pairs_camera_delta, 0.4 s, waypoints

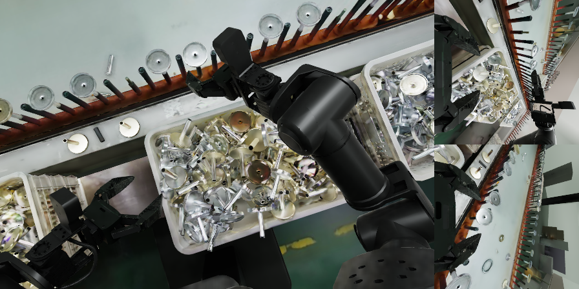R -41 -216 644, -56 -52 64, 73 -68 7, 95. L -157 92 641, 57 -50 65, 82 36 -44, 95. Camera 827, -1 -12 -99

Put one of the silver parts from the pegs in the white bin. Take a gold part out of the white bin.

R: position x=-12 y=-13 z=+18 rotation rx=+0.1 ry=+0.3 rz=+0.1 grip=-12 | L: position x=+16 y=-12 z=+15 rotation rx=-0.2 ry=-0.2 rz=+0.5 grip=-59
